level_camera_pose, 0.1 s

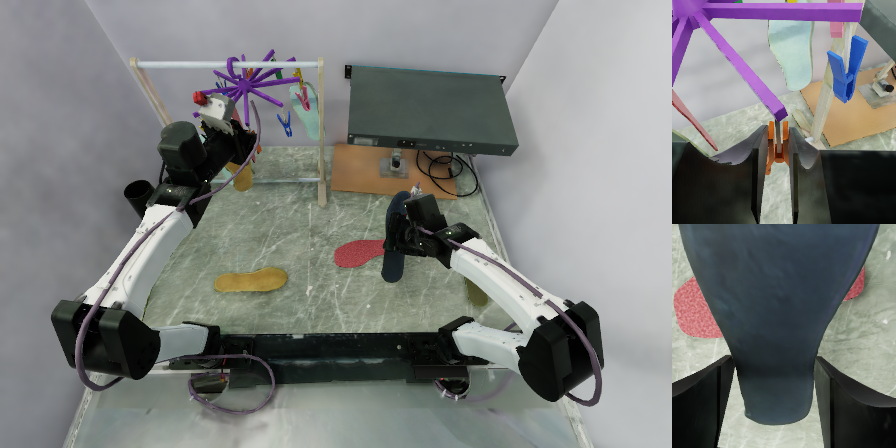R 184 738 383, -17 81 56, 97 23 -4, 58. L -189 498 545, 41 5 91, 91 -2 -41, 14. Camera 856, 2 85 52, 100 -2 0
R546685346483581556597523496058 L453625386541505591591498459014

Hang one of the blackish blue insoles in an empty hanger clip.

R535679350475569568596527507017 L452623387540502592592499460000
